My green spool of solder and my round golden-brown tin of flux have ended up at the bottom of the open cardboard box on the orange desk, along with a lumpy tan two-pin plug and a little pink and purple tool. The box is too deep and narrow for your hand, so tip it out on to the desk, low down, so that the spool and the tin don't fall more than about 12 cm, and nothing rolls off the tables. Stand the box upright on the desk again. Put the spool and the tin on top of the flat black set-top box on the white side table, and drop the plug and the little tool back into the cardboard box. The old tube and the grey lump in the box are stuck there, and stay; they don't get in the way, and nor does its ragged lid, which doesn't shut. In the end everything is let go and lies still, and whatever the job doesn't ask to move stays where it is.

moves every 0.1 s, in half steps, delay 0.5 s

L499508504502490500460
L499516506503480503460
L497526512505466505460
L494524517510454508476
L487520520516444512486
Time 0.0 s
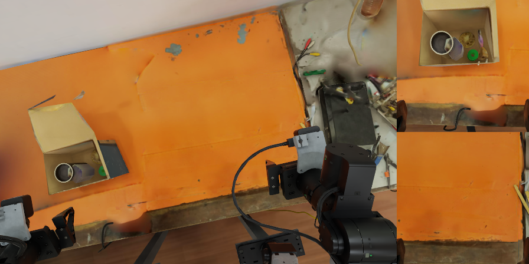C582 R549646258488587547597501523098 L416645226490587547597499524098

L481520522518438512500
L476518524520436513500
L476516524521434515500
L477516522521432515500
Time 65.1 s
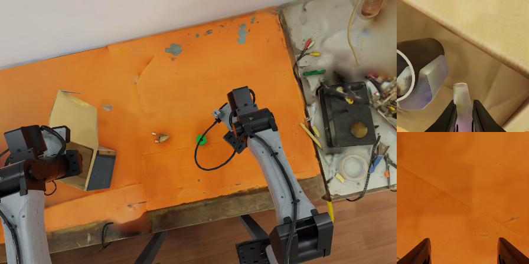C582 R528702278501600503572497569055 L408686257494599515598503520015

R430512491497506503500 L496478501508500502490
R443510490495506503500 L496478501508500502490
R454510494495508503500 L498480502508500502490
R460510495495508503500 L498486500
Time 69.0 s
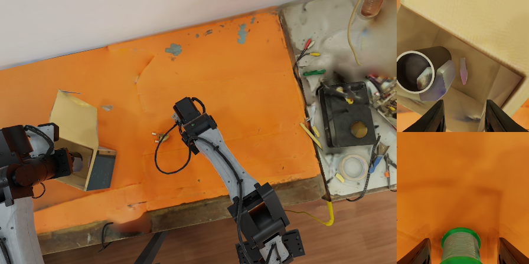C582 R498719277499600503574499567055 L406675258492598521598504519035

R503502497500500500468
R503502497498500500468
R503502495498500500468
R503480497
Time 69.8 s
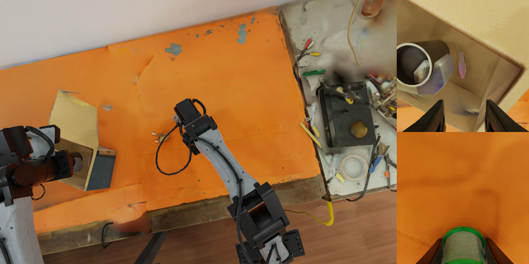C582 R499720276500600502574499567033 L407676257493598518598503519035

R493426513507500504490
R493424515509500506490
R494428511509500504490
R494430511509500506490
R493430515509500506490
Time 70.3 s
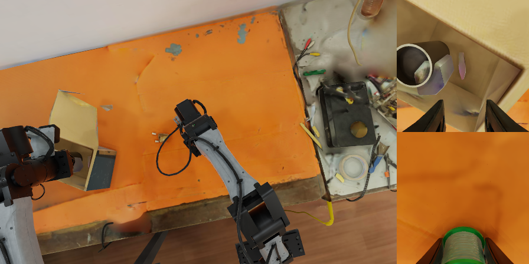C582 R500719274502600498574500567033 L407675257493598519598503519035

R493430515509500506490
R493430515511500506490
R495436513509500506490
R495442511509500506490
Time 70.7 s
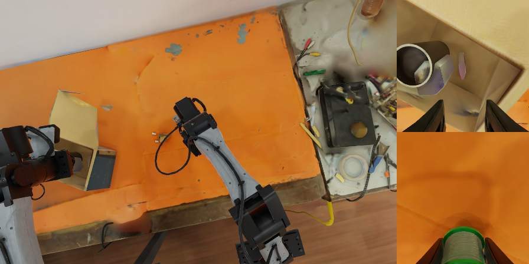C582 R500715274502600497574500567033 L407675257493598519598503519035

R493446513511500506490
R493448513511500506490
R493450515511500506490
R493450515511500506490
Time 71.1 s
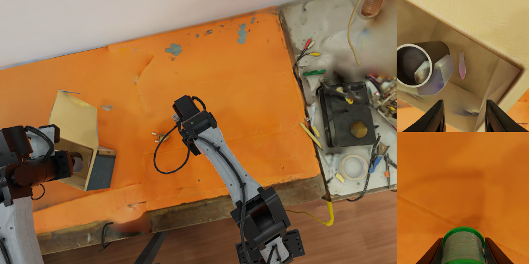C582 R500713274502600497574501567033 L407675257493598519598503519035

R493456513511500506490
R496470509507500504490
R499490504
R502504502
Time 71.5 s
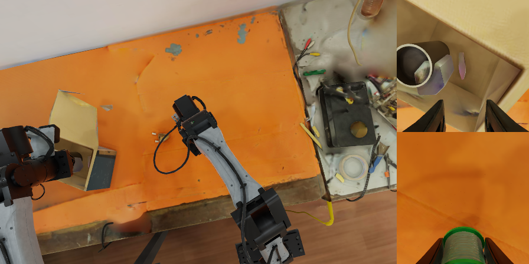C582 R500711274502600497574501567033 L407675257493598519598503519035

R502510500
R502510500
R502510500
R502510500
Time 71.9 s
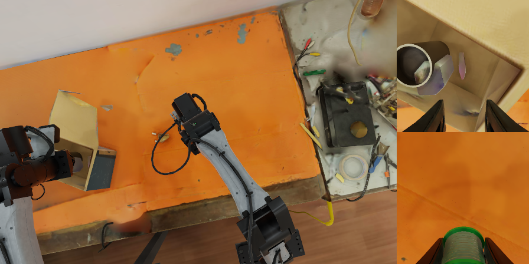C582 R499704276499600502574500567033 L407675257493598519598503519035

R502510500
R502510500
R502508500
R502508500
R502508500
R500506500
R500504500
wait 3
R527498506 L517488506498490498500
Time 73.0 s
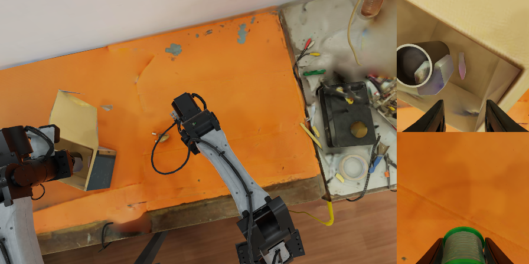C582 R499705275499600501574500567033 L407675257493598519598503519035

R553494512502500498490 L534478512499482496500
R579492515 L552480515497472493500
R592480520507500497490 L567492511493468492500
R593464522513498499490 L571502505490464492500
R560460517514494501490 L548508498489470494500
R558460517512494501490 L541512499489468494518
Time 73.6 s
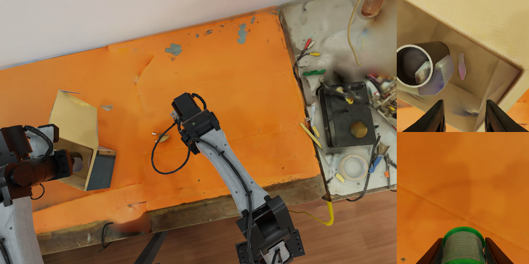C582 R501707276500600501574500567034 L407673258493598520597502523035

R566468518510494500490 L543516499489464495518
R582470516511494498490 L552520505491462496510
R567472513509496498490 L543518501490472498500
R566468514511494498490 L545518502493470496500
